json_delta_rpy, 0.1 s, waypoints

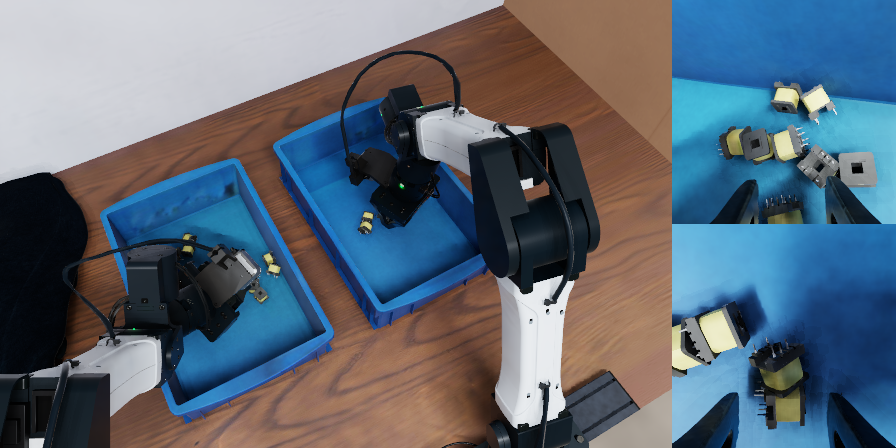R 405 -313 33, 14 7 -99, 42 -91 -1, 38. L 398 -30 52, 39 -68 -62, -92 -29 -27, 32. Camera -16 12 834, 47 -24 -85, -46 -89 0

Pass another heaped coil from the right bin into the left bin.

{"right": {"position": {"x": 0.3, "y": 0.1, "z": 0.3}, "rotation": {"roll": 0.2, "pitch": 0.1, "yaw": -0.4}, "grip": 0.09}, "left": {"position": {"x": 0.3, "y": 0.1, "z": 0.1}, "rotation": {"roll": -0.2, "pitch": 0.2, "yaw": 0.1}, "grip": 0.50}}
